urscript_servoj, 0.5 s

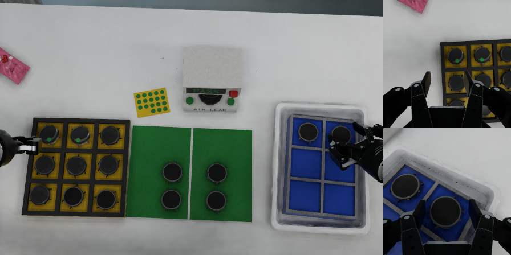R joints 45 -34 5 40 76 5 -24, 471 -326 66, 62 36 -70, 50 -87 0, 64. L joints -51 59 -16 -80 -105 39 -22, 390 383 126, 37 0 -93, 0 -100 0, 57. Camera 155 0 1101, 28 2 -96, 7 -100 0
servoj([0.7811, -0.5915, 0.0820, 0.7027, 1.3187, 0.0787, -0.4254]) # right
rq_move(69) # right
servoj([-0.8903, 1.0302, -0.2843, -1.3969, -1.8310, 0.6876, -0.3852]) # left
rq_move(88) # left

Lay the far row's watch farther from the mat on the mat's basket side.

servoj([0.7805, -0.5795, 0.0806, 0.6893, 1.3186, 0.0737, -0.4267]) # right
rq_move(175) # right
